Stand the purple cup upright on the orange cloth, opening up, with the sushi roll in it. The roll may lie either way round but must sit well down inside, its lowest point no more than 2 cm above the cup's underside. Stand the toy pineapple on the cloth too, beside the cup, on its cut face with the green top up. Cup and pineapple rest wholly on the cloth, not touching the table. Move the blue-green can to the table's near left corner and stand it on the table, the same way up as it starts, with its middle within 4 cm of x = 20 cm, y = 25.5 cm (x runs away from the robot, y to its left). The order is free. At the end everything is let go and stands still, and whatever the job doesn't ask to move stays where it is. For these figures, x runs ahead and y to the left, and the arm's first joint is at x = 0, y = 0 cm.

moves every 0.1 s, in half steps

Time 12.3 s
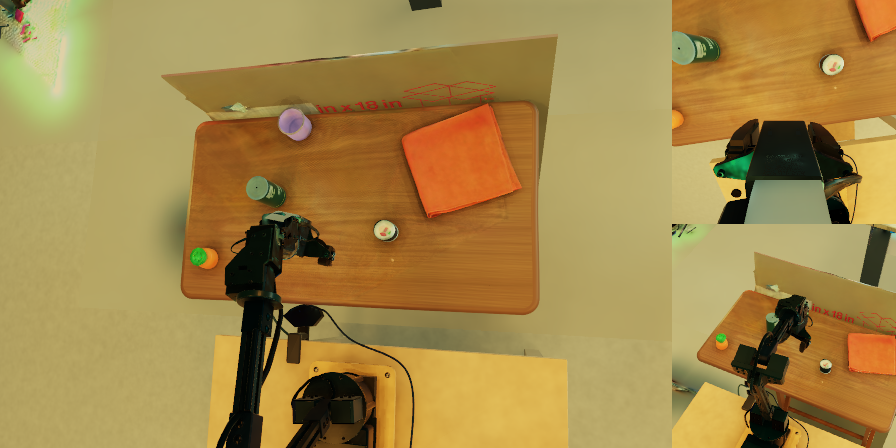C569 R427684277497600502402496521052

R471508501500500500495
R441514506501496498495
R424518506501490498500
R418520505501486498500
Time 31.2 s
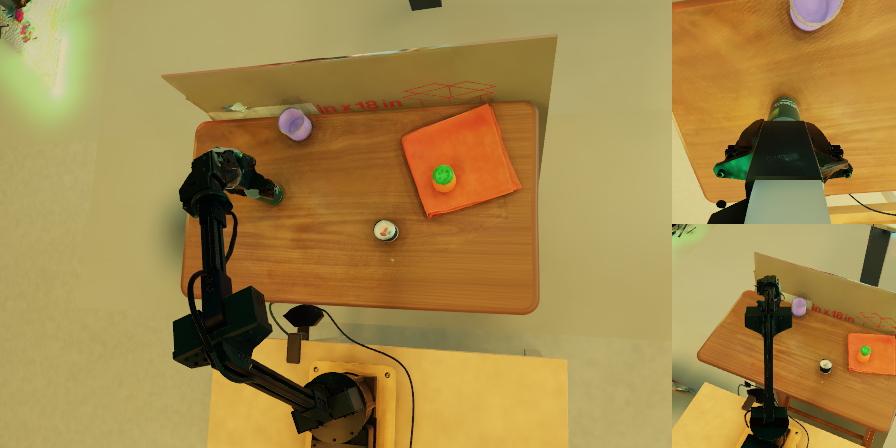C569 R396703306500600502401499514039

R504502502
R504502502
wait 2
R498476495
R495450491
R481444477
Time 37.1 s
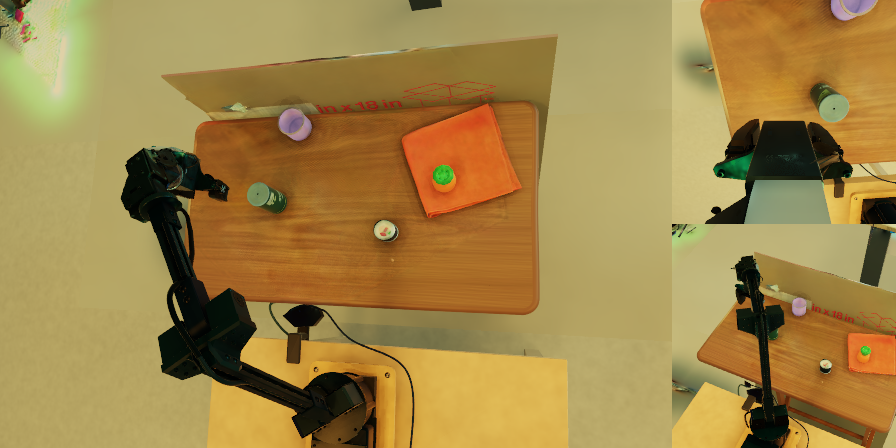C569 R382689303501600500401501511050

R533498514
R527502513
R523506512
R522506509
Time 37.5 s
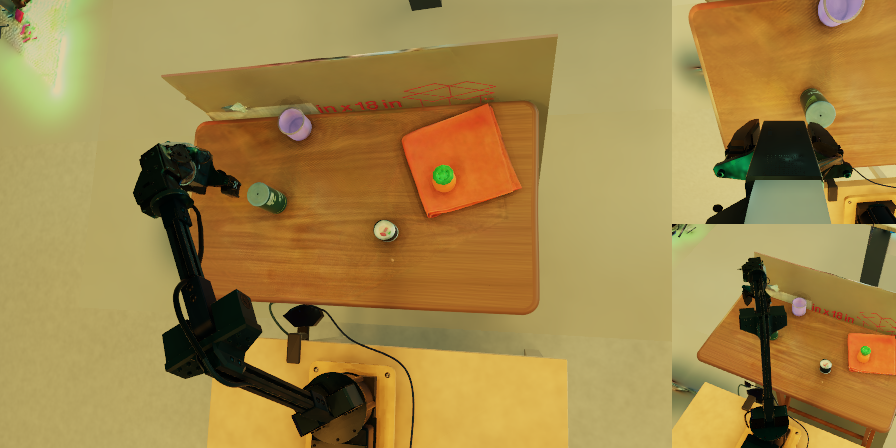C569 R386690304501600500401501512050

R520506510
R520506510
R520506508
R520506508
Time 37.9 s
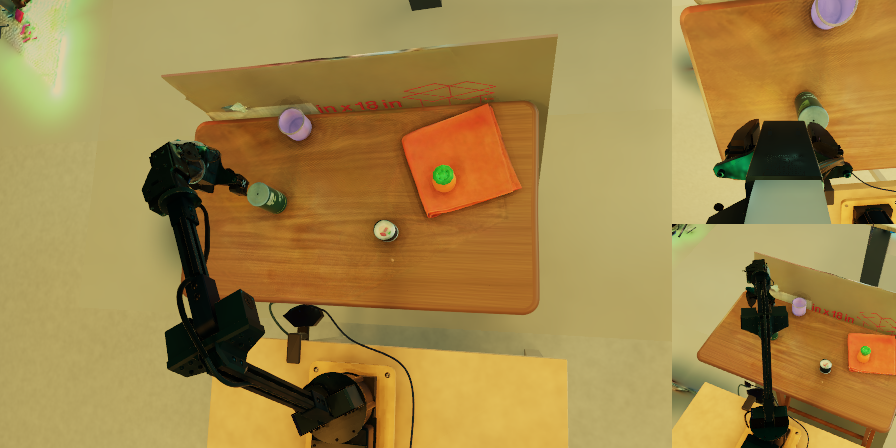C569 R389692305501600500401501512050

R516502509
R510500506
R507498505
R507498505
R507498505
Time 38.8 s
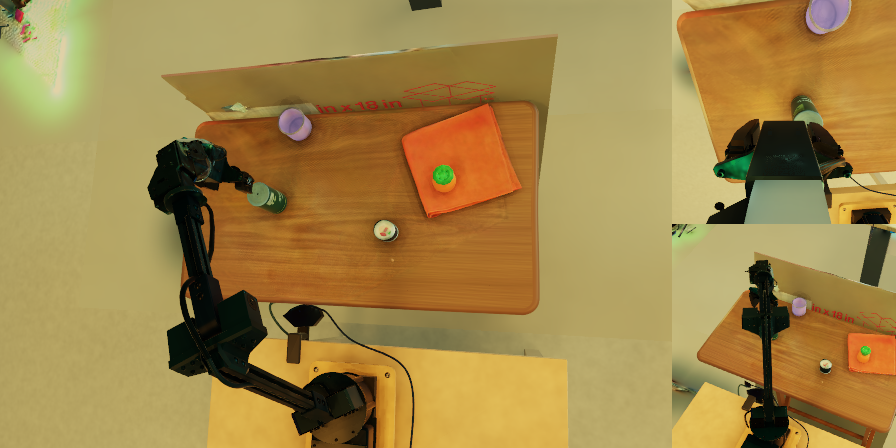C569 R391692306500600502401500512050

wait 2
R512500496
R523502490
R531502489
R532504490
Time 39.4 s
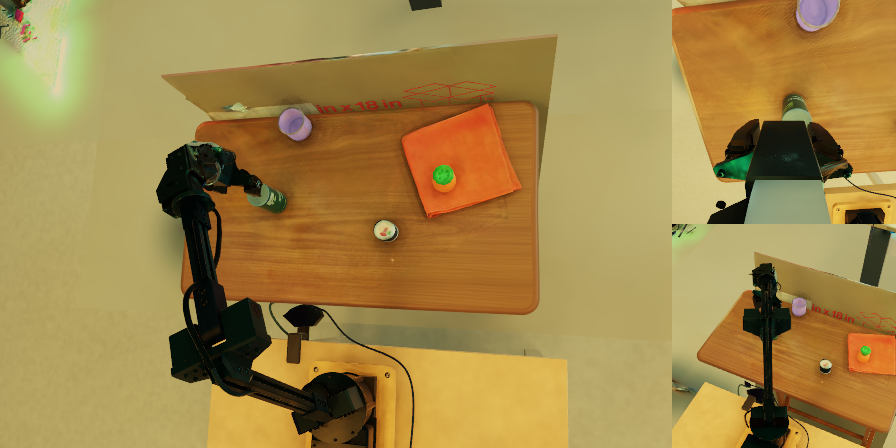C569 R395692304500600502401500512050

R525514491
R518522494
R510528496
R505530498
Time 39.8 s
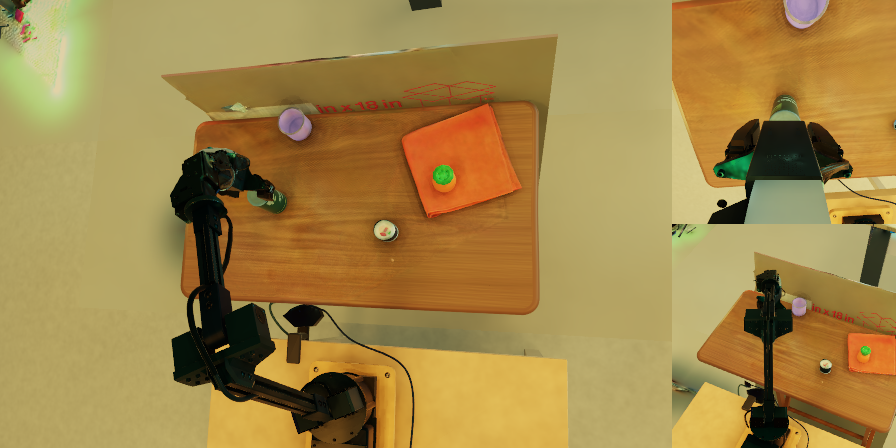C569 R398696303500600503401500512050

R501532498
R501530498
R501526498
R501524498
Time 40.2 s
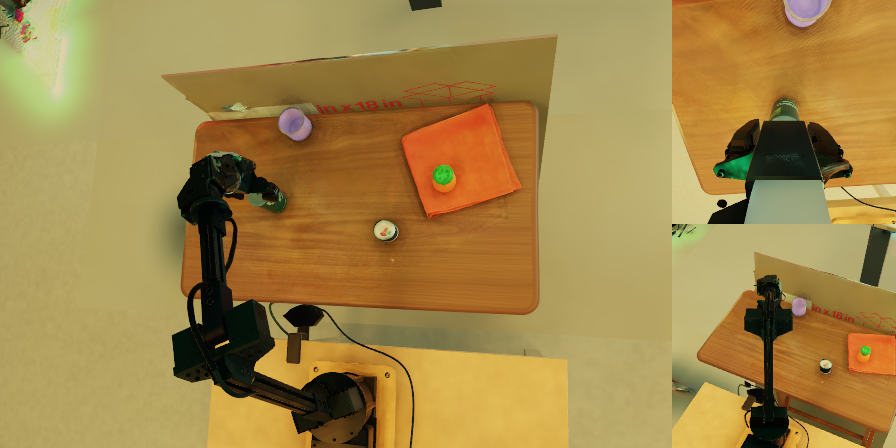C569 R398700303500600504401499512050

R500520500
R500520500
R500520500
R501516498
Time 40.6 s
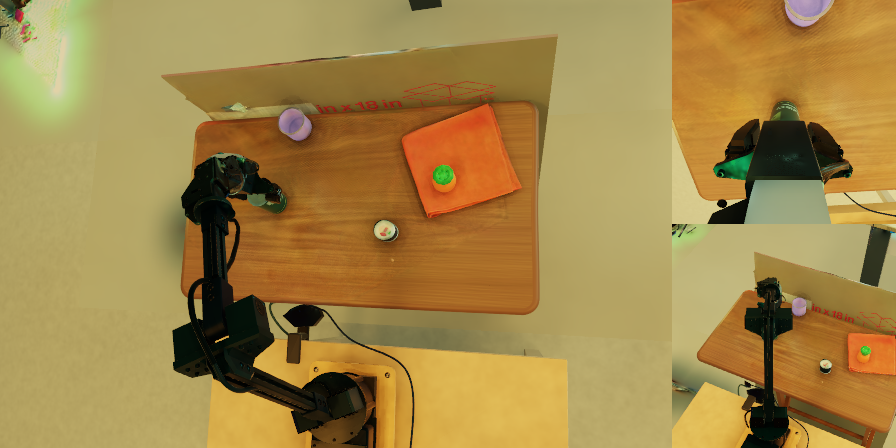C569 R398703304500600504401499512050

R501514498
R499514497
R500510500498500499460
R501508498498500499460
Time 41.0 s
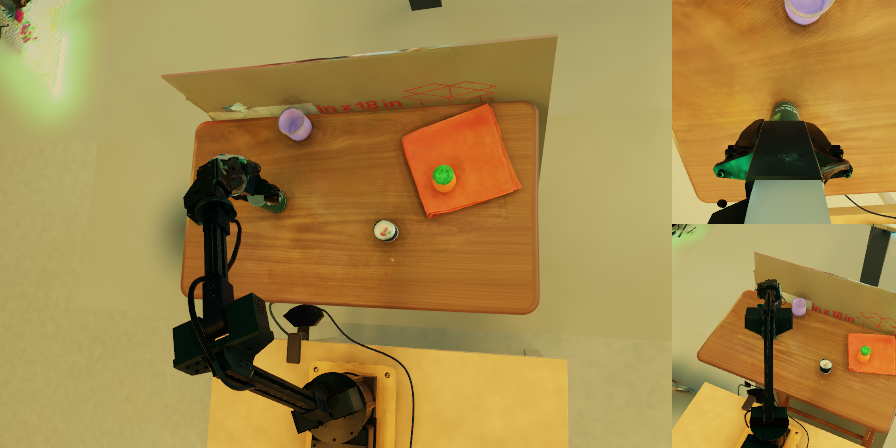C569 R398704303500600504401499512039

R498504499498500499461
R500504500498500499461
R500504500498500499461
R500506500
R501504498
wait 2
R497478497
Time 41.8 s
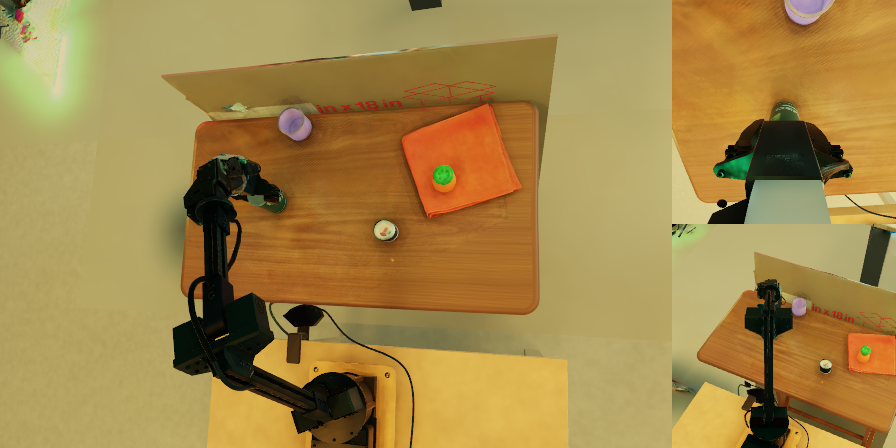C569 R398704303500600503401499512039

R495452491
R479448476
R464450468
R455462456
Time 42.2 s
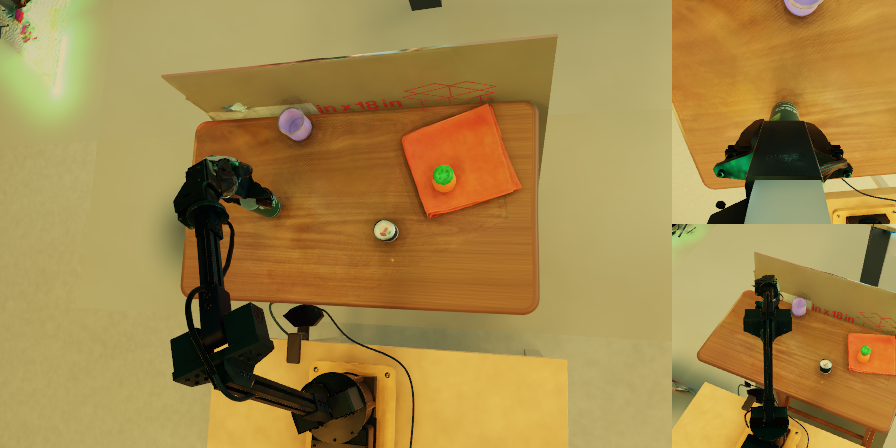C569 R397699301501600501401501514039

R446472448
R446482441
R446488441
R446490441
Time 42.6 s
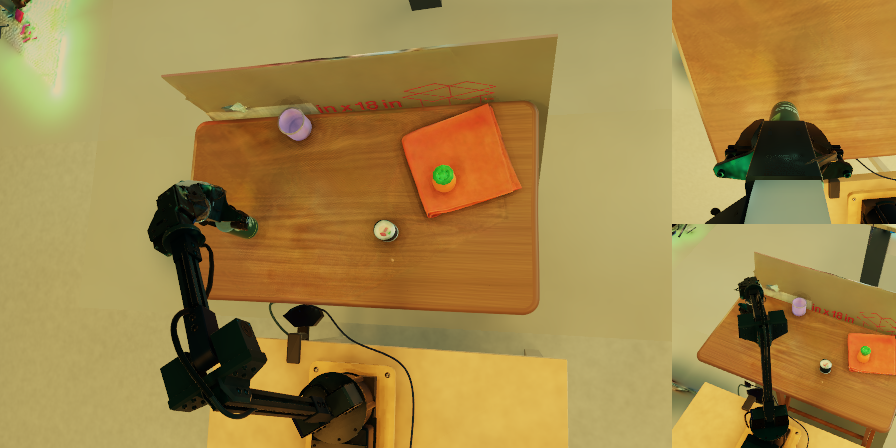C569 R387697291500600501401500514036

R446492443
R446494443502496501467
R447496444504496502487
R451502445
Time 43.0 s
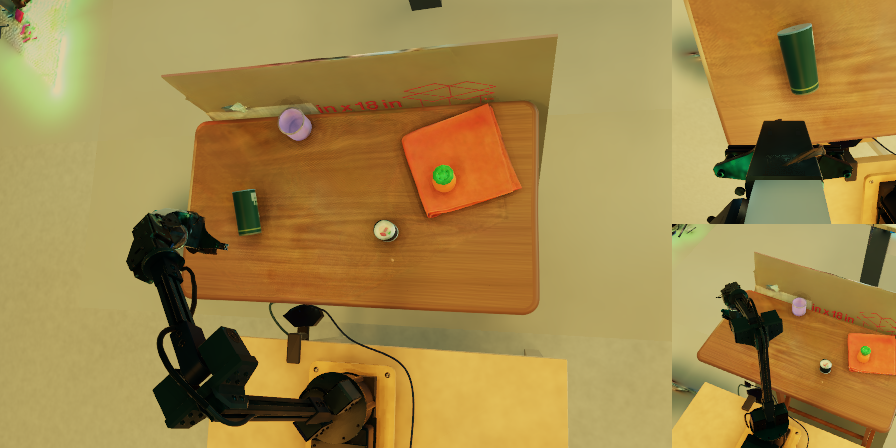C569 R378697281501600500401501514000

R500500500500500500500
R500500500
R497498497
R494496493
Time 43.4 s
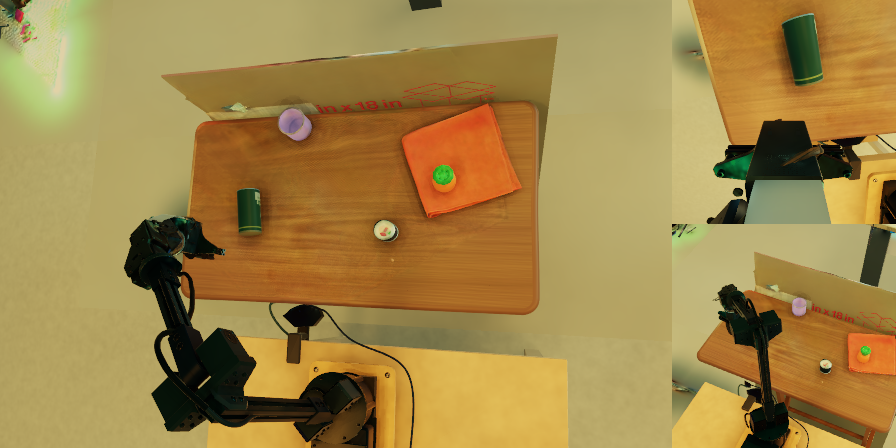C569 R378698280501600500401501514000

R497494497
R497466497
R497440497
R501432507502500501540
R502426520505500504540
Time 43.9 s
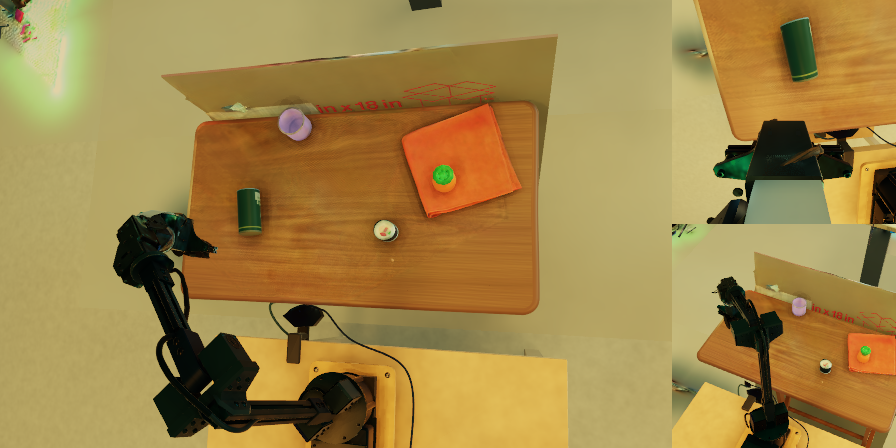C569 R378690280502600499401502514020

R512448539505500504540
R520466556503500503521
R529482566502502501508
R531492567
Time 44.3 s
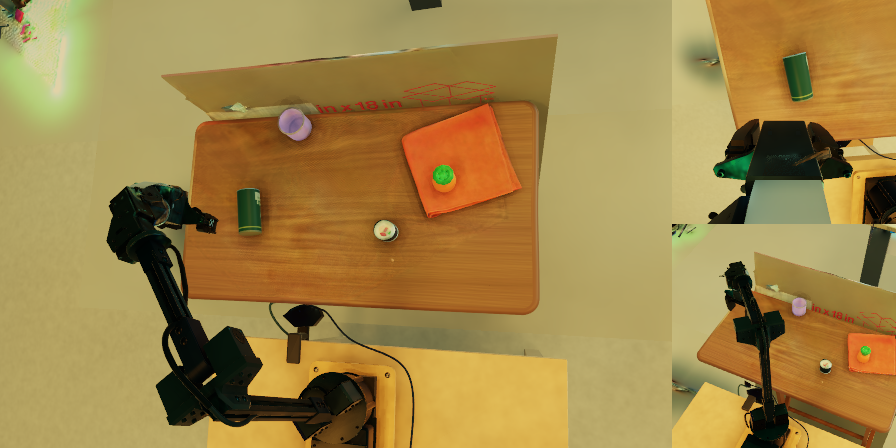C569 R381684291500600502401499513050

R528502563
R529504566
R529506566
R530506564
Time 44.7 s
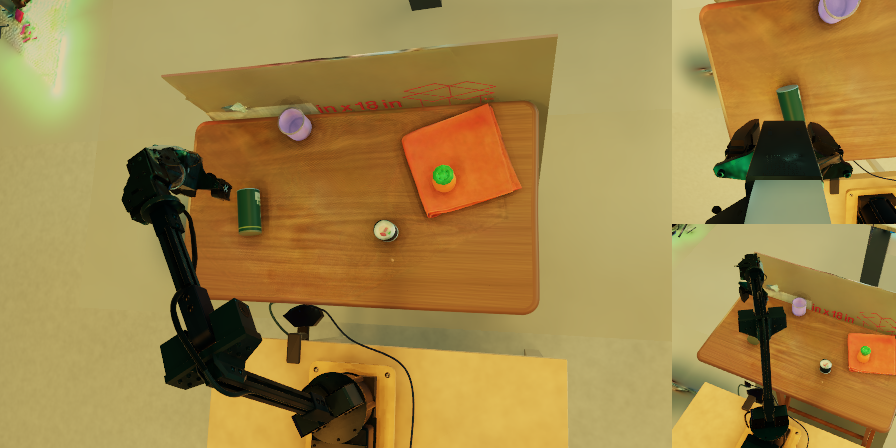C569 R385685304500600502401500513050

R519502538
R517504533
R514504534501500503500
R515504537
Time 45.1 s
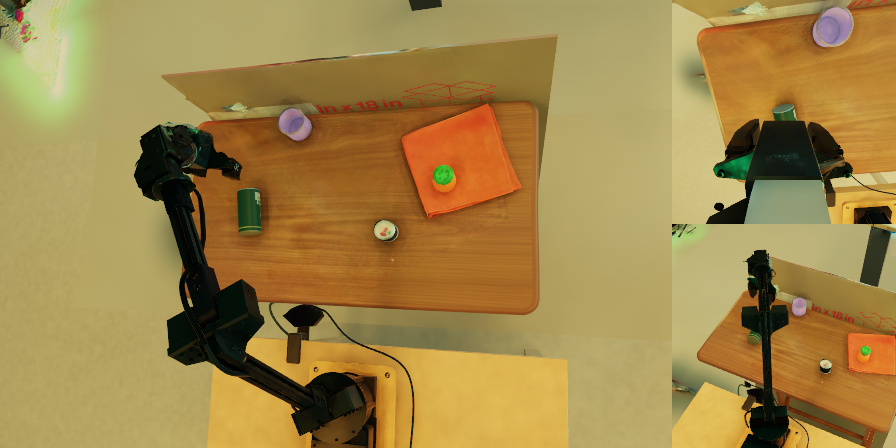C569 R388687311500600503401500513050

R514502523
R510502517
R507502514
R505504513
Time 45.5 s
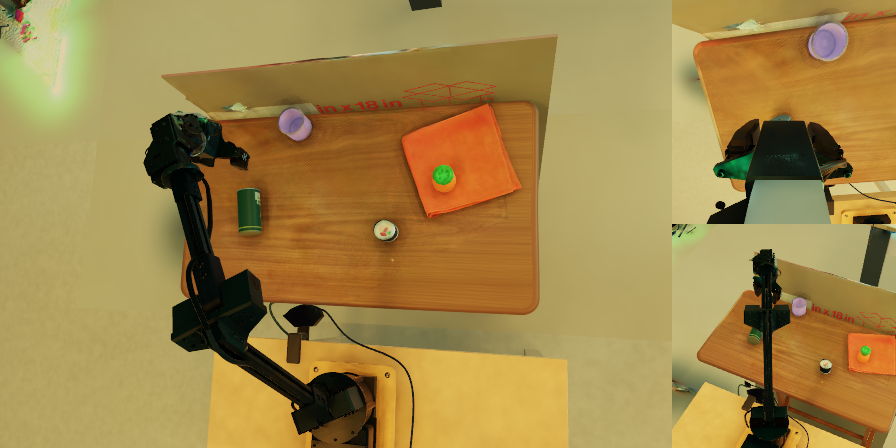C569 R390689315500600503401500514050

R506504511
R506502511
R504502510
R505500513
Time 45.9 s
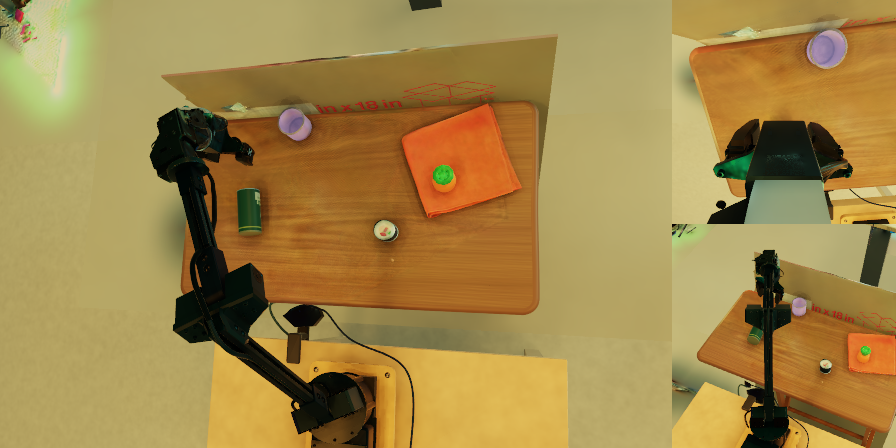C569 R391691317500600503401500514050

R503500510
R502496505
R500492500
R501492498
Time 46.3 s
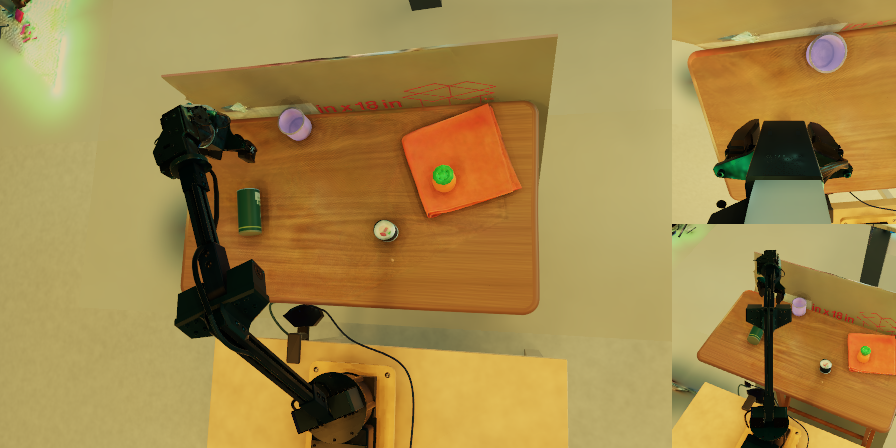C569 R391692318500600502401500514050

R500490500
R500490500
R501492498
R501494498
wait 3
R517506511503514499474
R537514521505528498474
R548518531508536497485
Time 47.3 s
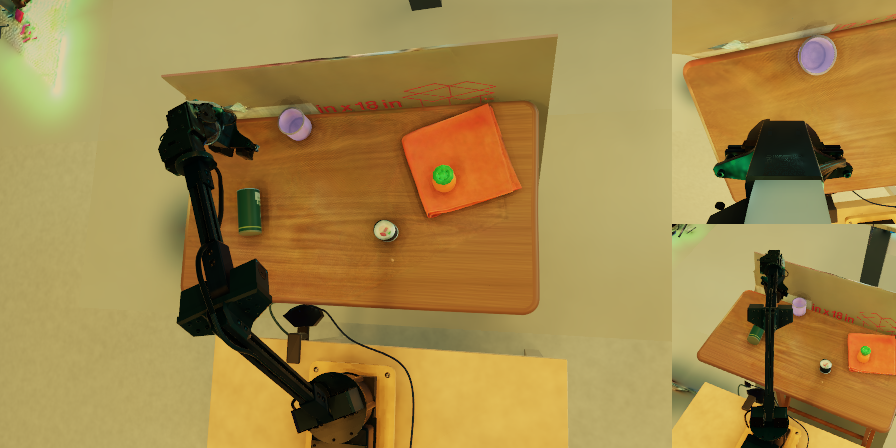C569 R395692320500600503403500523026

R551518534510538496500
R535514521508522497500
R527518518505518498500
R527520518506522496500
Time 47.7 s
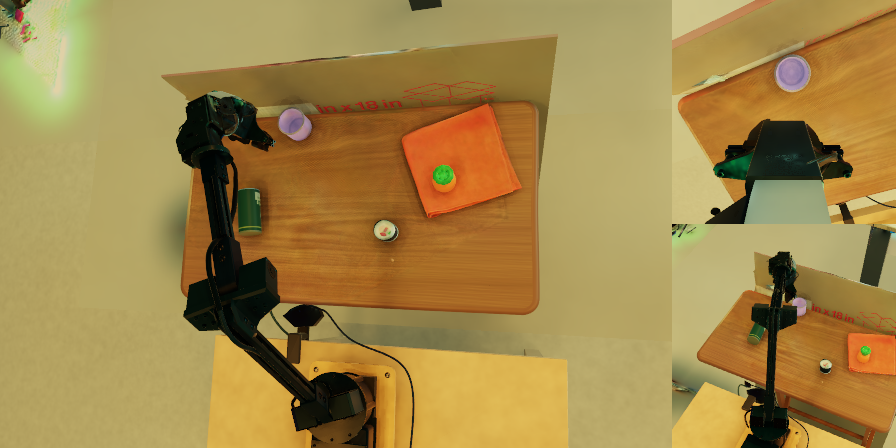C569 R401693325502600508408499540025

R529520518506522496500
R521514513505514498500
R515520511503512497500
R511522509503514497500
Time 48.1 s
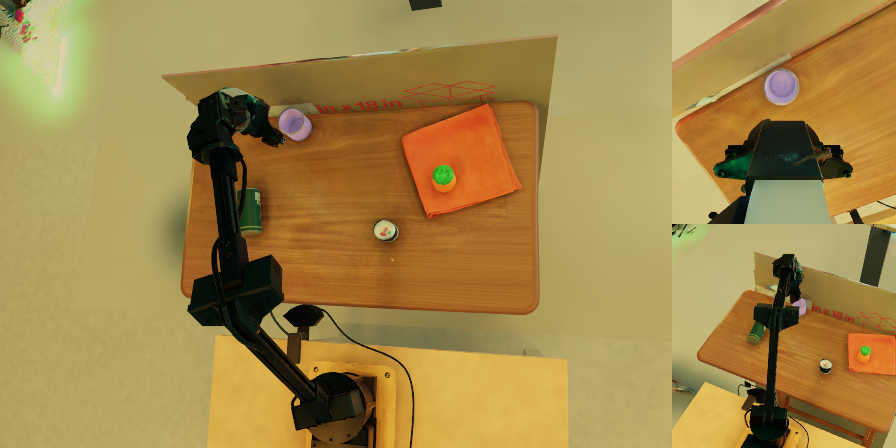C569 R405695327504599510413499549025

R510522508503512497500
R510522506503512497500
R510520506503512497500
R512520507503510497500
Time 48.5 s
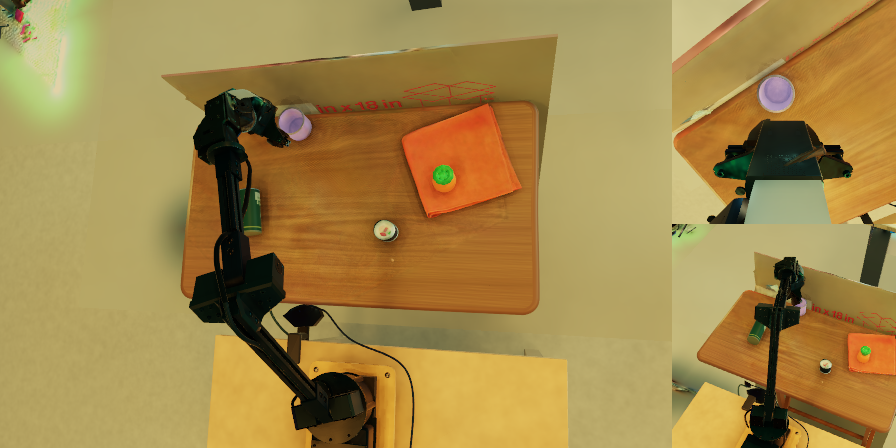C569 R407698328506599511417499555025

R510518506503510499500
R507514505503506499500
R503510503
R501506503
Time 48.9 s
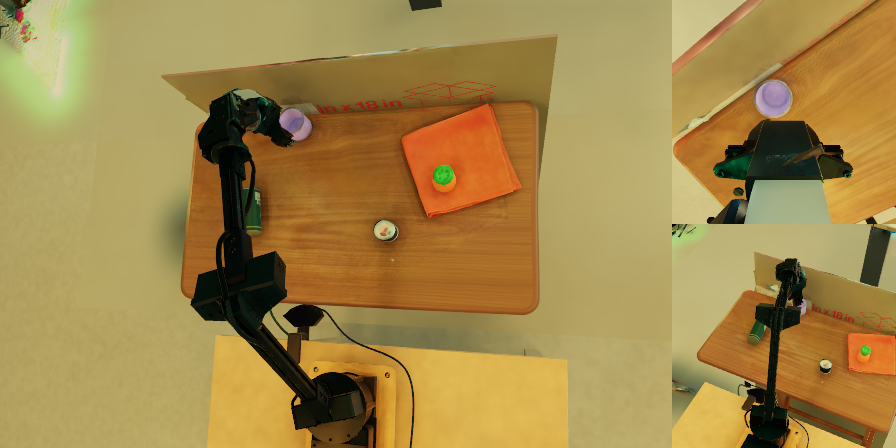C569 R408699328506599511418499558025

R501506503
R501506503
R499504502
R500504500
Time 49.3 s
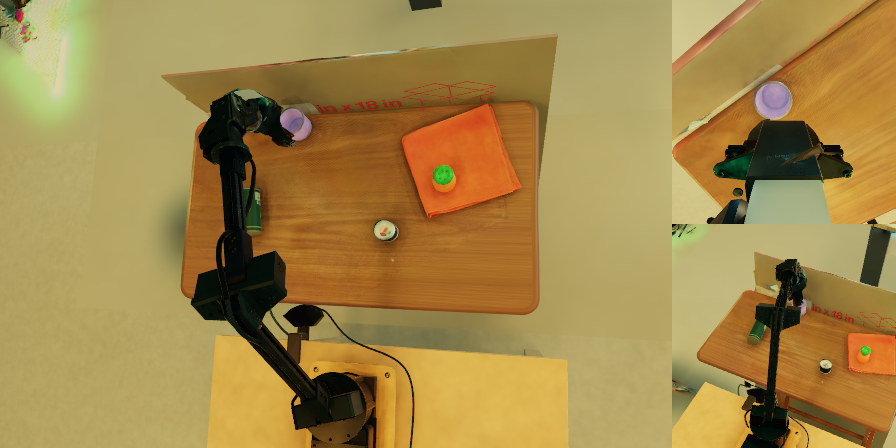C569 R408700329507599512419499558025

hold
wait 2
R510502508
R517500516
R524504521
